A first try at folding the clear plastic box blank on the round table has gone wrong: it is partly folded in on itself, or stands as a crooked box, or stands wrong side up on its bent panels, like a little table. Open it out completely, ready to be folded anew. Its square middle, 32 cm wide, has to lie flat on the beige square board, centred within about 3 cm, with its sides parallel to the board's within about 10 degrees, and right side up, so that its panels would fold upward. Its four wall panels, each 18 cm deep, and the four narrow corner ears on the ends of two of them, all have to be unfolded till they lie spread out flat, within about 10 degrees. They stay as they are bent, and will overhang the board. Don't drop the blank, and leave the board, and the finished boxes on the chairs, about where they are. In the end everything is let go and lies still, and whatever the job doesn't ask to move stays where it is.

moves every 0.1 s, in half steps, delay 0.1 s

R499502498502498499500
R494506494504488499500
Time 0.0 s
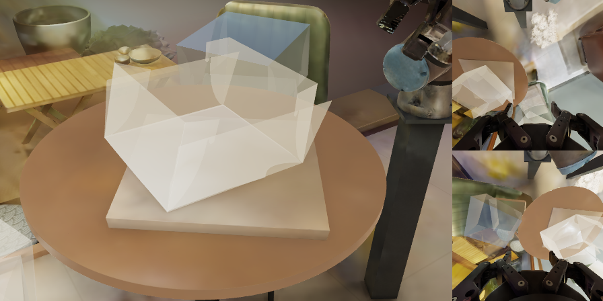C531 R546551569453588497502498400087 L551550388453588499502500400088

R486514484509476495500
R475524473512458493500
R466534459518442491500
R457544446524426489500
R449554431529410487500
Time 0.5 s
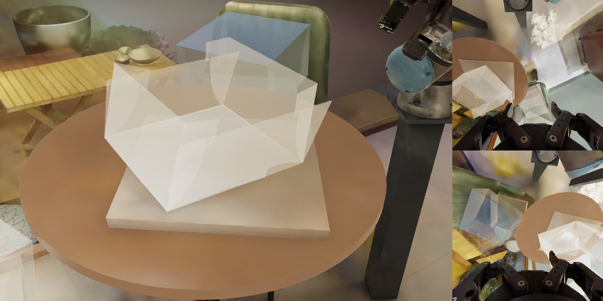C531 R543554565457590494521503402087 L551550388453588499502500400088

R444564416531396486500
R441574402535386485500
R440582388536376487500
R441588374538370486500
R446594364536366487500
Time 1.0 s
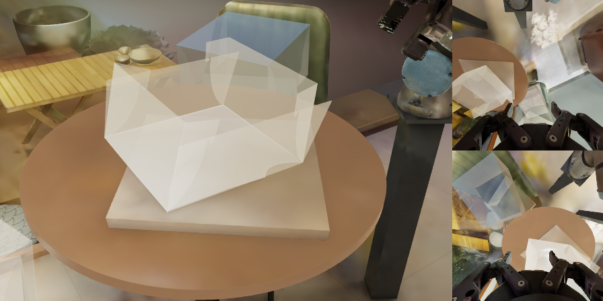C531 R535565551469595488571515431087 L551550388453588499502500400088

R453598353536364487500
R462600348534364488500
R470600347533368490500
R479596350529374492500
R486592356527382492500
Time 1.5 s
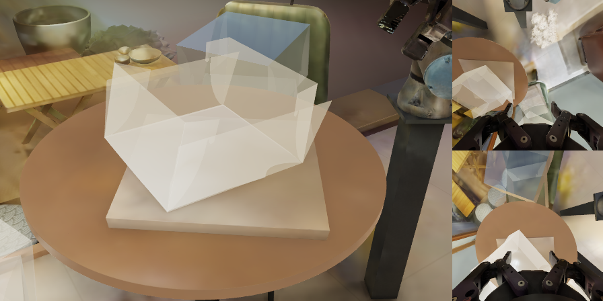C531 R529580529484598489599516497087 L551550388453588499502500400088

R494582368523394492500
R499572386521408492500
R502560406515426495500
R503544431511446496500
R503528454508466497500
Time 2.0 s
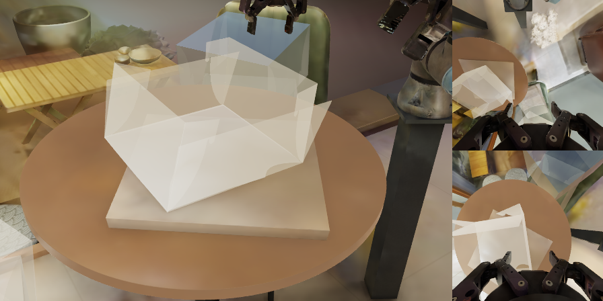C531 R528591512492600494588510546087 L551550388453588499502500400088

R501516474504480499500
R500508487502490499500
R500502494
hold
hold
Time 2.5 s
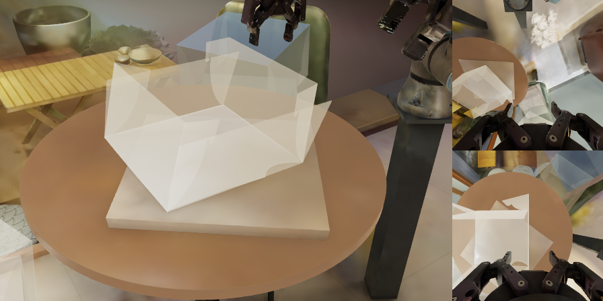C531 R528593509493600495584508553087 L551550388453588499502500400088

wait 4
R495530498
R490586495
R489614493
R494602496
R497572497
R499542498
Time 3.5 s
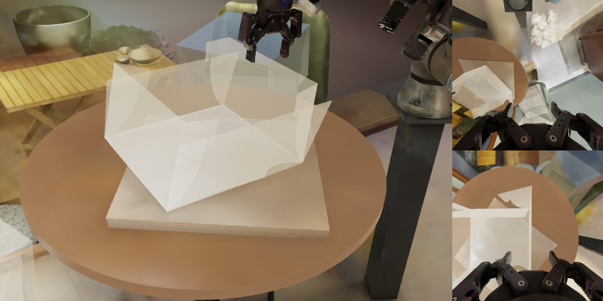C531 R527604508493600495584509553087 L551550388453588499502500400088

R502522499
R502512499
R502506499
R502504499
hold
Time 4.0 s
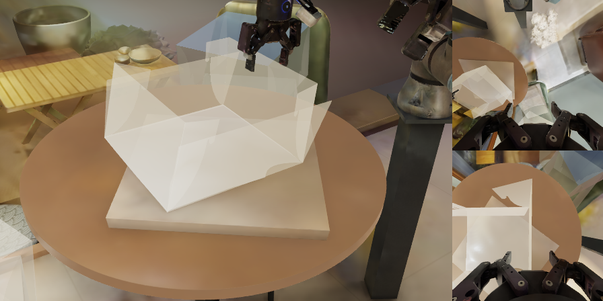C531 R527607508493600495584509553087 L551550388453588499502500400088

hold
hold
hold
R500498500501498502460
R500498500501498502460
R500498500501498502460
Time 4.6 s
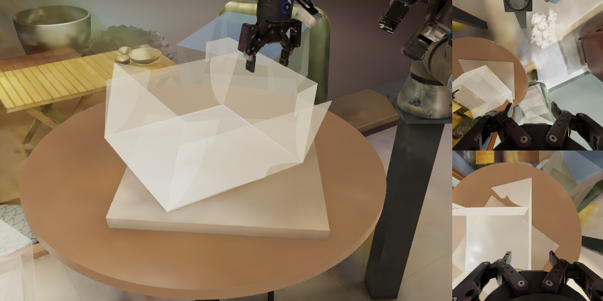C531 R527608507493600495584508553087 L551550388453588499502500400088

hold
R500498500500500500460
R500498500500500500460
R500500500500500500460
R500500500500500500460
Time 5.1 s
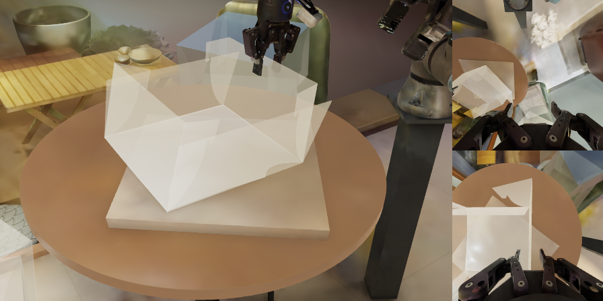C531 R527607507492600495584509554035 L551550388453588499502500400088

R500500500500500500466
R500500500500500500480
R500500500500500500492
R500500500500500500493
hold
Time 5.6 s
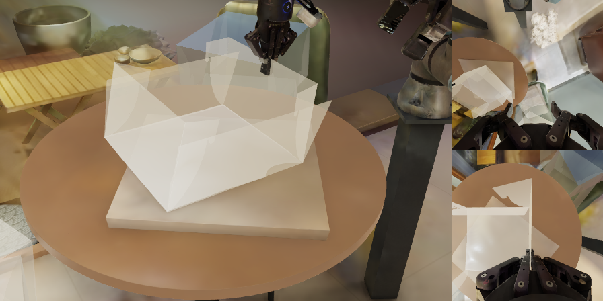C531 R527607507492600495584509554003 L551550388453588499502500400088

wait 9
R500498500
R500496500
R500496500
R500492500
R498490501
R505492490500506500498
R510494479500512500498
R514496469500518500498
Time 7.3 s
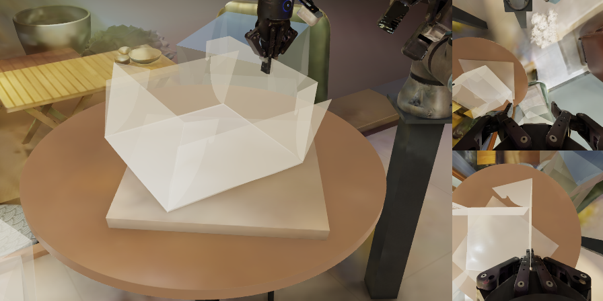C531 R527606507493600495584509553003 L551550388453588499502500400088

R519496463500520500498
R521498458500522500498
R520498461500520500498
R520498461500520500498
R521498458500522500498
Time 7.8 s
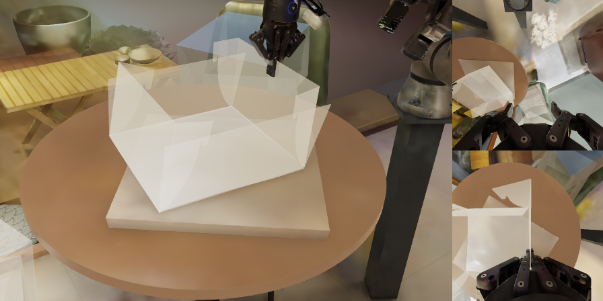C531 R530606501492600496589509544003 L551550388453588499502500400088

R521498458500522500498
R520498456500522500498
R520498456500522500498
R519500459500522500498
R521500458500522500498
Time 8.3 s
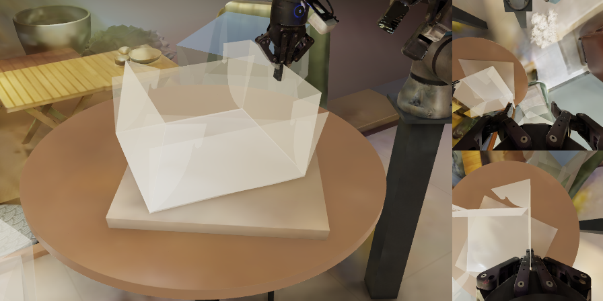C531 R533606495492600497594509533003 L551550388453588499502500400088

R521500458500522500498
R521500458500522500498
R521500458500522500498
R523502458500522500498
R521502458500520500498
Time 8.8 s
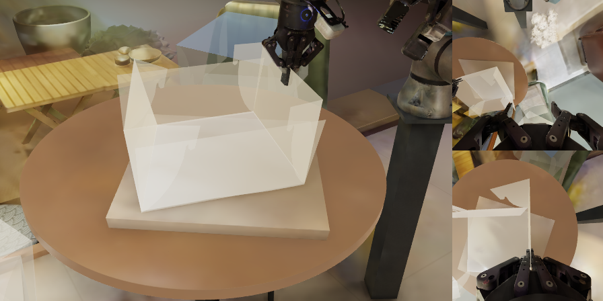C531 R537605489491600498597509522003 L551550388453588499502500400088

R521502458500520500498
R521500458500522500498
R521500458500522500498
R519500459500522500498
R518500462500520500498
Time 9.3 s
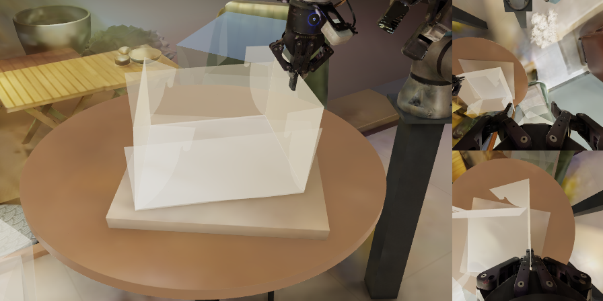C531 R540605482491600499599509511003 L551550388453588499502500400088

R517500464500518500498
R516502469500516500498
R515502471500514500498
R514502474500514500498
R513502476500512500498
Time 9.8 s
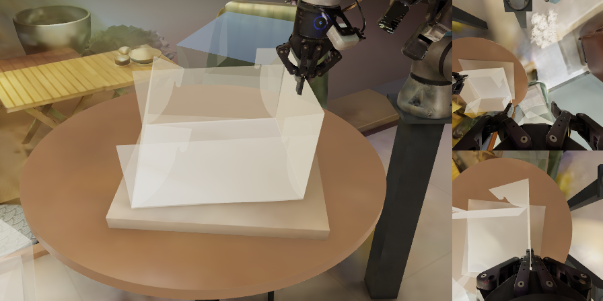C531 R542605477491600500600509503003 L551550388453588499502500400088

R511500477499512498498
R510500479499510498498
R508500482499510498498
R506502483500508500498
R507502485500508500498
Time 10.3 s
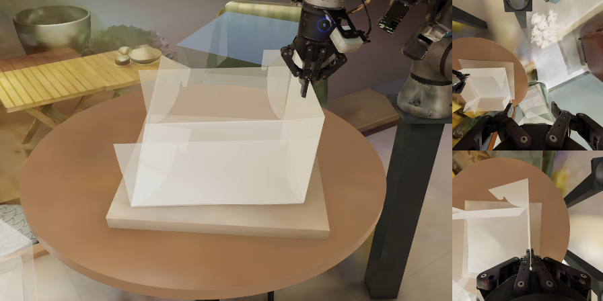C531 R544605474491600500600509497003 L551550388453588499502500400088

R505502485500508500498
R504502488500506500498
R505500490
R505500490500506500498
R503500490
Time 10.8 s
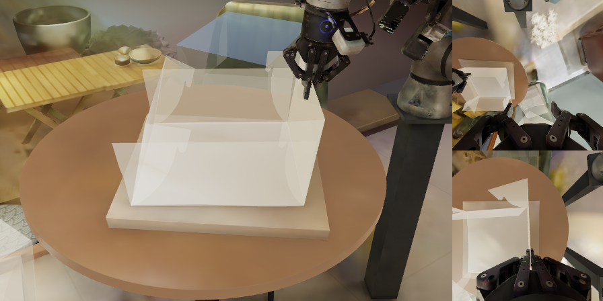C531 R545605472491600500599509494003 L551550388453588499502500400088

R504502492
R504502492
R504502492500504500498
R504502492
R504502492500504500498
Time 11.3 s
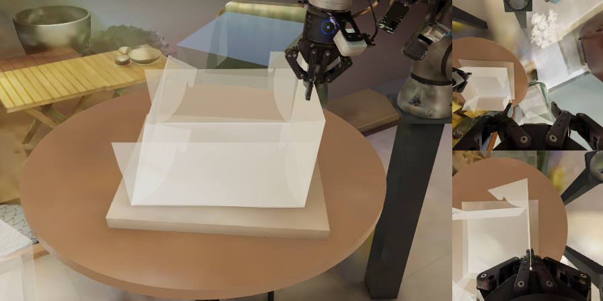C531 R546605471491600500599509492003 L551550388453588499502500400088

R502502493
R502502493500504500498
R502500493
R502500493500504500498
R502500493
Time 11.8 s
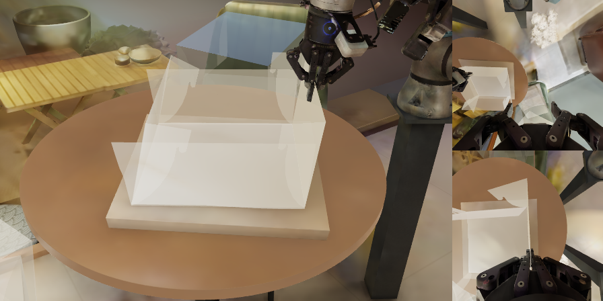C531 R546605470491600500599509490003 L551550388453588499502500400088

R501502496
hold
hold
hold
hold
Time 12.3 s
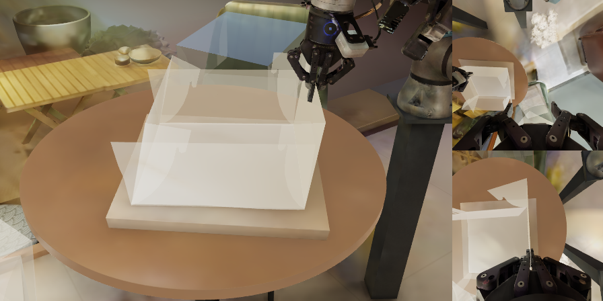C531 R546605470491600501599509489003 L551550388453588499502500400088

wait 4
R511504500501496502540 L500500500500500500460
R522510501501490504540 L500500500500500500460
R530514500502486506540 L500500500500500500460
R539514501501488504540
R542514499501490504528 L500500500500500500460
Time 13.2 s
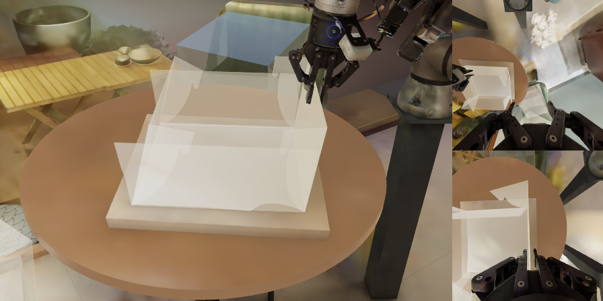C531 R549607469490599501599510493032 L551550388453588499502500400061

R547514500501494502513 L500500500500500500460
R549512499 L500500500500500500460
R546510498 L500500500500500500460
R546510498 L500500500500500500462
R546510498499500498500 L500500500500500500475
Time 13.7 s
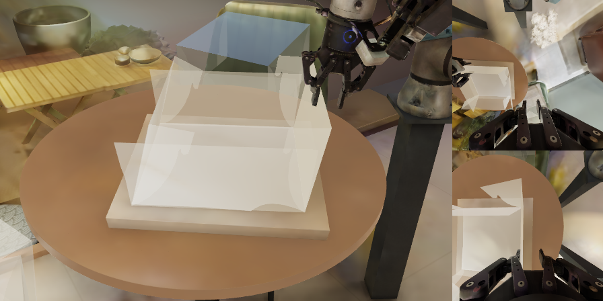C531 R555609469489599501599511495045 L551550388453588499502500400011

R549510499 L500500500500500500489
R549510499 L500500500500500500493
R547510500
R544514499 L493504509
R544518499 L485508516503502497500
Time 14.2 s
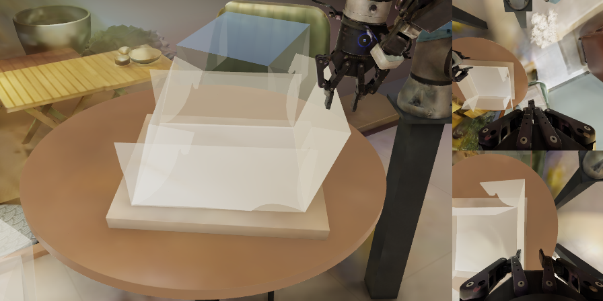C531 R562610469489599501599511495045 L551550388453588499502500400000

R544522499499500498500 L477512525
R544524499 L473516531505502496500
R544524499 L470516534505502496500
R544524499 L469516537507502495500
R544524499499500498500 L469518537507502495500
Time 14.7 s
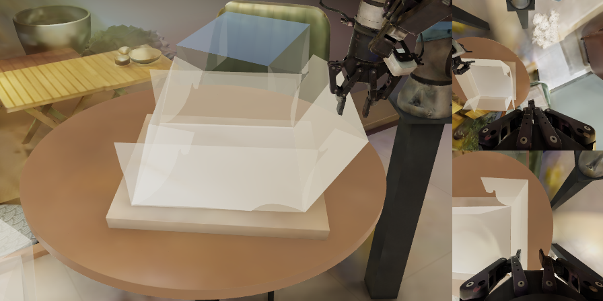C531 R568613469490599500599510495045 L548553392455589501501502400000

R538522499 L473514531505502496500
R536524500 L473514531505502496500
R533528498499500498500 L471514532505502496500
R533532498 L470516534505502496500
R534534500501500496500 L468516535505502496500
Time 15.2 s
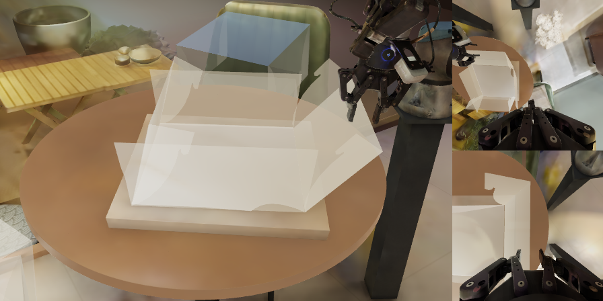C531 R573617468491600500599509495045 L543555397457590504500505400000

R536536500 L469516537507502495500
R536536500 L469516537507502495500
R536538500 L469516537507502495500
R532534499 L473514531505502496500
R528536500 L473514531506502498500
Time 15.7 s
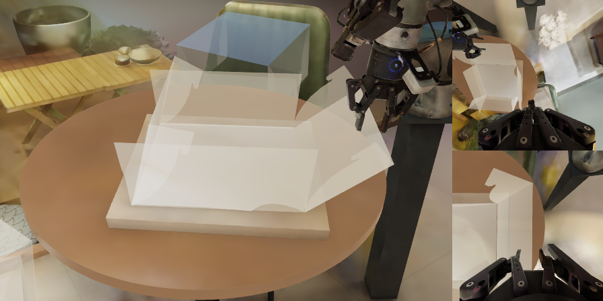C531 R578622468492600500600508495045 L539558402459591508499508400000

R525538499 L471514532506502498500
R523540500 L470516534505502496500
R523544500499500498500 L468516535505504496500
R523544500 L469516537505504496500
R523546500 L469516537507504495500
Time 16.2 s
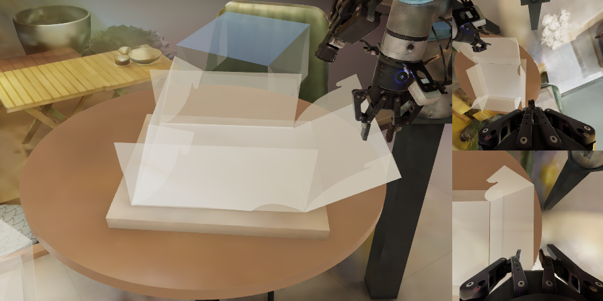C531 R582628468492600500600508495045 L535560406461592510498510401000

R525546499499500496500 L469516537507502495500
R522540501 L473514531505502496500
R519538499 L471516532505502496500
R517538500 L472516534505502496500
R515538501 L470516534505502496500
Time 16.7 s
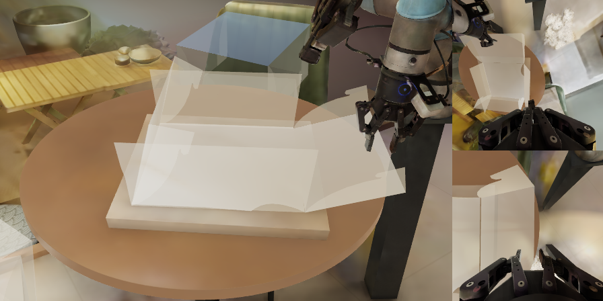C531 R585634468493600500600506495045 L530563411464592513497513401000

R513540502 L471516536505502496500
R513540502 L469516537505502496500
R513540502 L469516537507502495500
R513540500 L469516537507502495500
R511536500 L471514532505502496500
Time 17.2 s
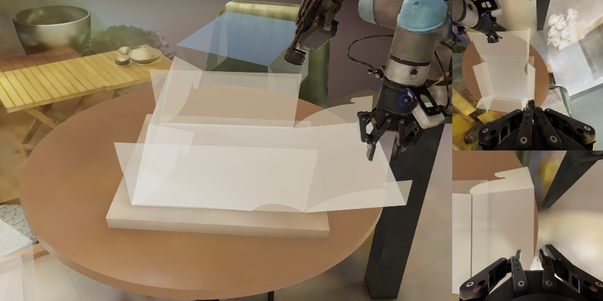C531 R586640468494600500600506495045 L526565417466593516497516401000

R509532501 L479510525
R509528501 L487506516
R507508502 L493504509
R507490502 L496502506
R504474501 L497500503
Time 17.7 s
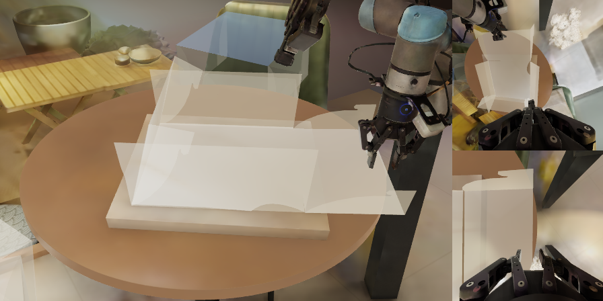C531 R587643468494600500600506495045 L524567419467593518496517402000

R504462501
R502464499
R501466491 L493504509502500499500
R501472480 L487508516504502499500
R500474472497500499500 L479512525
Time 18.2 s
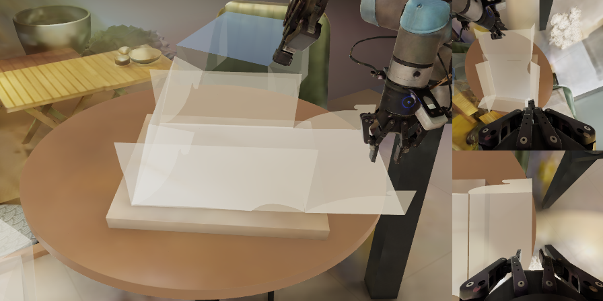C531 R587638467494600500600506495045 L523567420467593518496518402000

R500474466 L474516529505502496500
R502476463495500498500 L471516532505502496500
R503476463 L472518534507502495500
R503476461 L472518534507502495500
R503480467497500497500 L475516530505502496500
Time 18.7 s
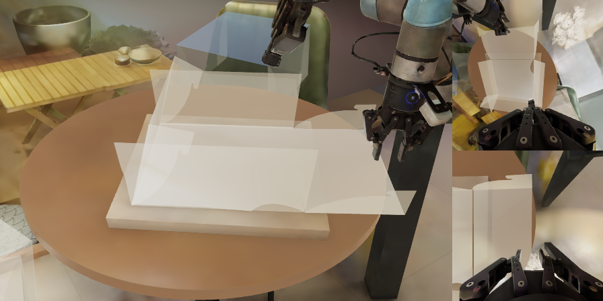C531 R587635462494600498600506495045 L519569425469593521495521402000

R502480465 L474516529505502496500
R502480465495500498500 L474516529505502496500
R502478463 L473516531505502496500
R502478463 L471516532505502496500
R501478461495500498500 L470516534505502496500
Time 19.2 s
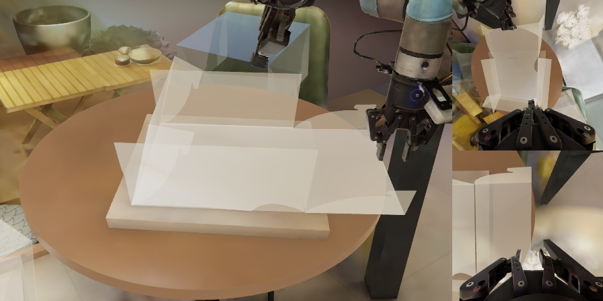C531 R587631456495600496600505495045 L515572429471593524495524403000

R501478461 L470518534505502496500
R503478461495500498500 L470518534505502496500
R503480467 L474516529505502496500
R503480467 L474516529505502496500
R502480465497500497500 L474516529505502496500
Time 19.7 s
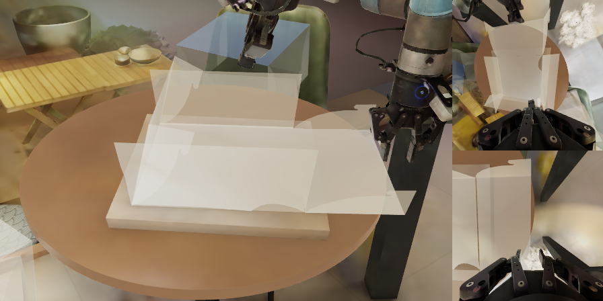C531 R587628451496600493600504495045 L510574435474593527494526404000

R502478463 L473516531505502496500
R502478463495500498500 L472516534507502495500
R501478461 L470518534506502494500
R503478461495500498500 L470518534506502494500
R503478463 L471518532504502494500
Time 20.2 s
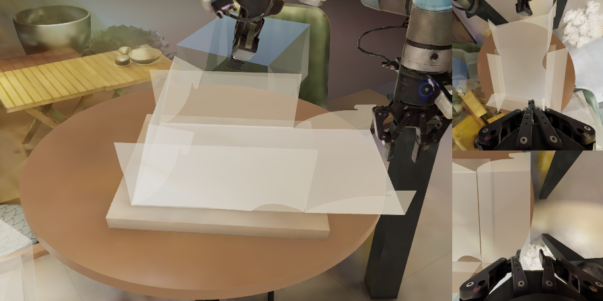C531 R587625445497600491600503495045 L506577440476592530494529405000

R503480467 L474516529505502496500
R502484470497500497500 L476514528
R501488474 L477512525503502497500
R502490476497500497500 L479512525
R501492480 L480512522503502497500
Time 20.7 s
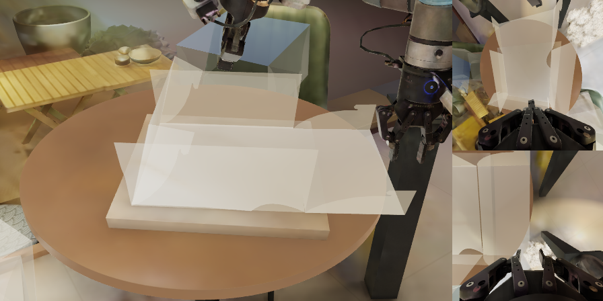C531 R587622440498599489600502495045 L502579444478592532493532405000

R502494482497500499500 L483510519
R503494484 L485510518503502497500
R503496484 L487508516
R502496487497500499500 L488508513
R502496487 L488508513504500499500
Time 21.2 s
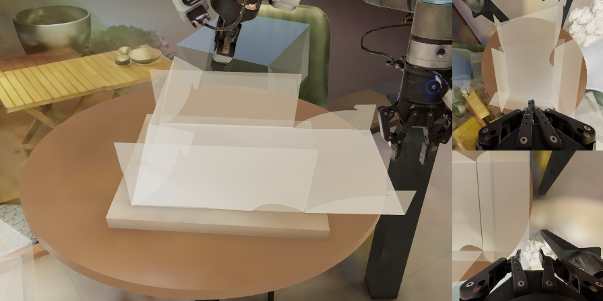C531 R587621438498599488600501495045 L500580447480592534493533406000

R500496489 L490506512
R500496489 L491506510
R501496491 L493506509
R502498493 L492504507502502499500
R502498493 L494504506
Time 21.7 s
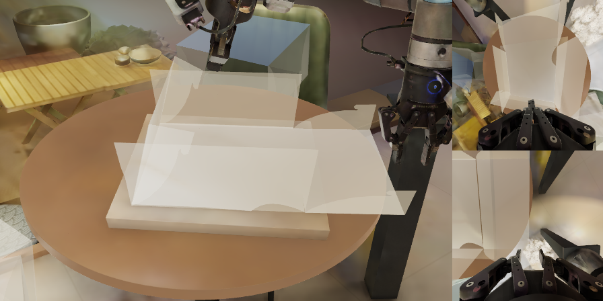C531 R587620436498599487600501495045 L498581449480592535493534406000

R502498495497498499500 L494504506
R502498495 L493504505
R502498495 L495504504
R501498496 L495504504501500497500
R501498496 L495504504
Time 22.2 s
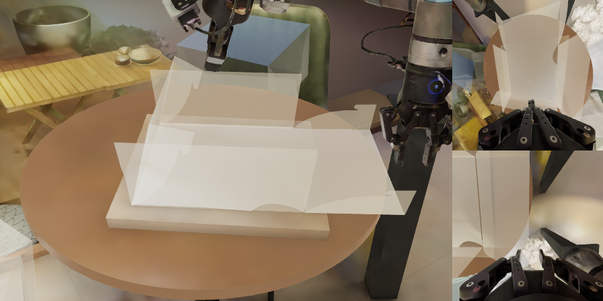C531 R587620435499599487600501495045 L497582450481591536493535407000

R501498496 L496504506
R500498494 L497504503
R501498496 L497504503
R502500495 L497504503
R502500495 L495504504
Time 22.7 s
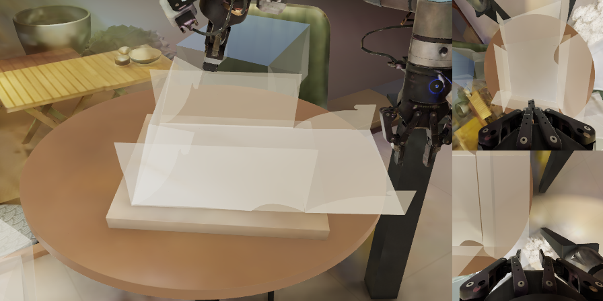C531 R587620434499599486600501496045 L496582451482591536493536407000

R503500497 L497502503
hold
hold
hold
hold
R490506497500500500460
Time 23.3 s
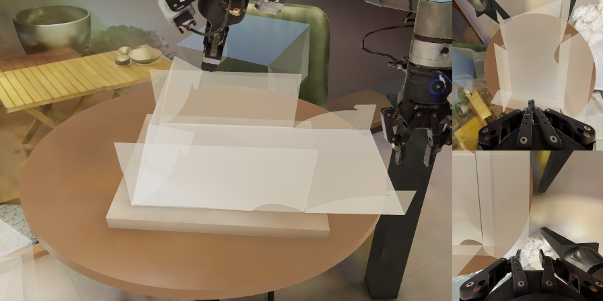C531 R587620434499599486600501496045 L496582451482591536493536407000

R480514492500500500460
R471520489500500500460
R463522486
R460524485498500501470
R458526485498500501485
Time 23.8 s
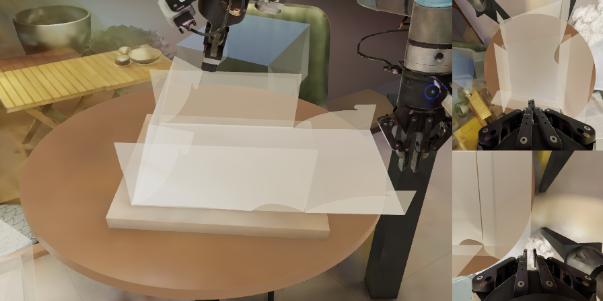C531 R584622432499599486600500496005 L496582451482591536493535407000

R466520489498500501495
R475524484500500500495
R484526480
R489530476
R494534472
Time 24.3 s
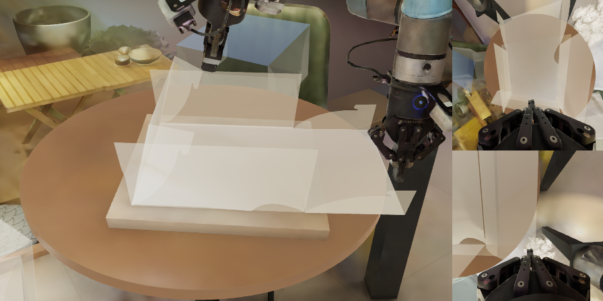C531 R581626430499599486600500496000 L496582451482591536493535407000

R497528475
R497528474 L493504509502502499500
R495528470 L485508516504502499500
R496528465 L479512525505502496500
R495528463 L472514529505502496500
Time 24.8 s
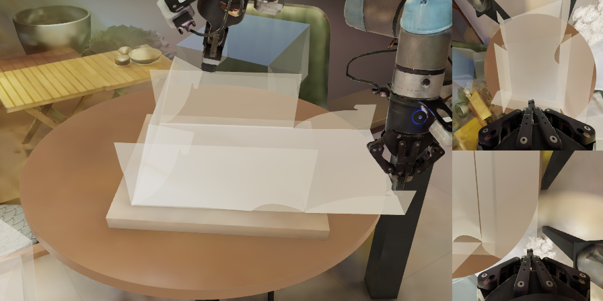C531 R580630426499599486600500496000 L495583452482591537493536407000

R496530461 L471516532507502495500
R496530461 L469516532507502495500
R496530461 L468518535507502495500
R497528463 L469516532505502496500
R497528467 L469518532505502496500
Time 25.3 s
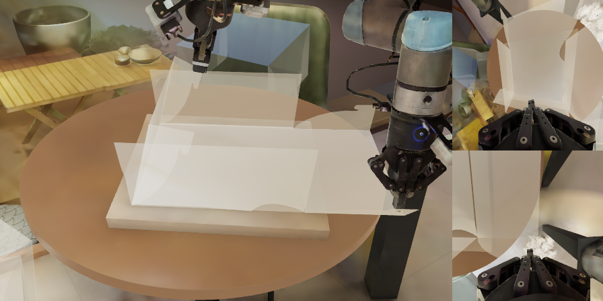C531 R580635420499599486600500496000 L491585457485590540493539408000

R497528469 L471518532505502496500
R498528471 L472520534507502495500
R499530473 L471522536507502495500
R497530474 L471522536507502495500
R497530474 L470524534507502495500
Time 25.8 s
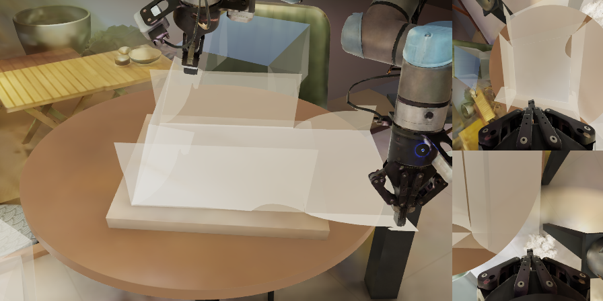C531 R580639415499599486600500496000 L487588461488590543493542410000

R497528475 L472522534507502495500
R497524480 L479516525505502496500
R498520482 L485510518
R498514482 L491506510
R497508480 L496504506
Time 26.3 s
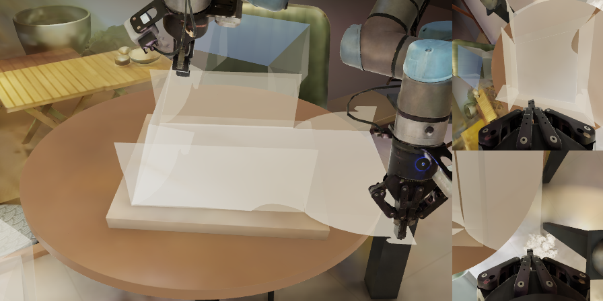C531 R580643412499599486600500496000 L483591465490589545493545411000

R498496484 L496514506
R498484488 L496526506
R498476494 L495536508
R499470498 L493542509
R497462499 L493548511
